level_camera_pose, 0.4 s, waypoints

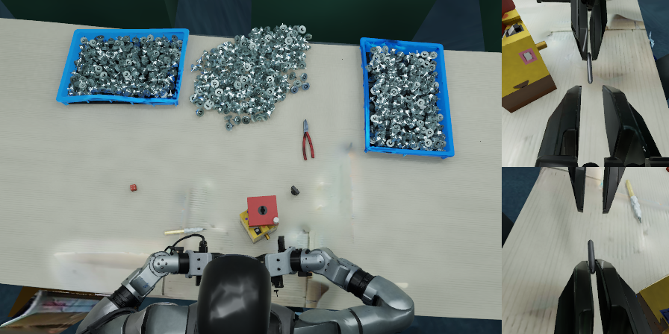R 19 1088 107, -87 49 2, -6 -16 99, 4. L -44 1077 103, 92 40 4, -1 11 -99, 16. Camera 1158, 1 95 31, 100 -1 0
R505772277413549502494484599004 L489769276592540504499511401016

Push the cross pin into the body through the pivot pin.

R505772277412548502494485599000 L486768276591540504500511401017
